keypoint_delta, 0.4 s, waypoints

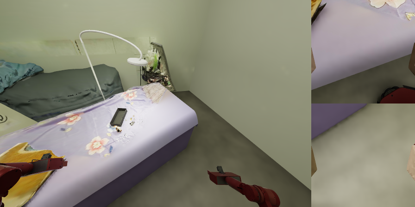R 404 828 246, -1 85 52, 100 2 -1, 74. L -493 573 200, -9 92 39, 97 0 23, 74. Base. Head 0 40. Camera 809, 0 65 76, 100 0 0

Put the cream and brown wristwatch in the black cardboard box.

R500500500500500500500500500 L500500500 B519507480
